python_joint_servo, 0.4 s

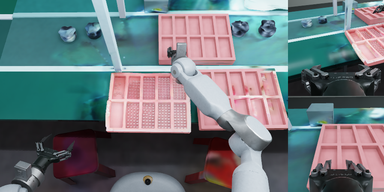R joints -12 71 -36 56 77 -23 34, 796 -140 77, 79 1 -62, 0 -100 -2, 40. L joints 129 -70 -74 -135 -27 30 30, 298 353 152, 77 -19 -60, -26 -96 -3, 102. Camera 157 -12 1016, 36 3 -93, 2 -100 -3
right.servo_j([-0.215, 1.245, -0.622, 0.980, 1.336, -0.403, 0.591])
right.gripper.move(0.040)
left.servo_j([2.259, -1.228, -1.288, -2.355, -0.469, 0.527, 0.519])
left.gripper.move(0.102)

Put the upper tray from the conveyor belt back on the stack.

right.servo_j([-0.201, 1.241, -0.648, 0.977, 1.352, -0.393, 0.596])
